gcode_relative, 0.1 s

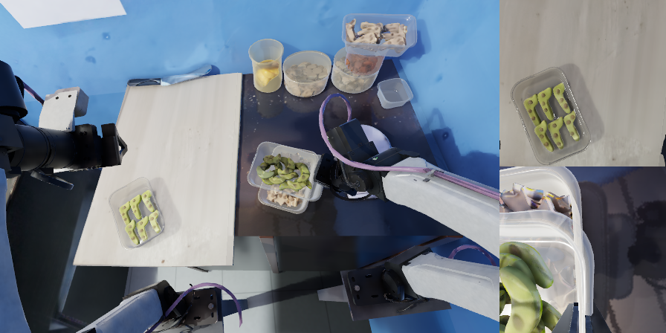R 261 -148 75, 39 21 -90, -40 -84 -37, 3. L 273 297 318, 48 1 -88, 0 -100 -1, 90. Camera -2 1 703, 46 5 -89, -11 -99 -11

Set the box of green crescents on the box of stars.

T1 G91 G1 X0.2 Y0.1 Z0.6 A0.0 B0.0 C0.0 S0.0
